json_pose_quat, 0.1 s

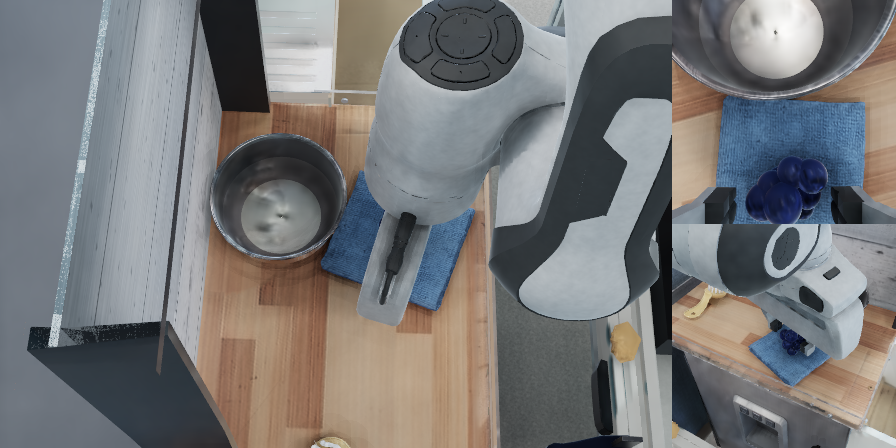R 342 -20 36, 5 3 -100, -26 -96 -5, 53. Camera 387 279 798, 2 -37 -93, -100 -5 0
{"arm": {"position": [0.342, -0.020, 0.036], "rotation": [0.020, -0.991, 0.131, -0.022], "gripper": 0.053}}

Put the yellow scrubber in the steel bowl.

{"arm": {"position": [0.341, -0.002, 0.066], "rotation": [0.019, -0.994, 0.106, -0.034]}}
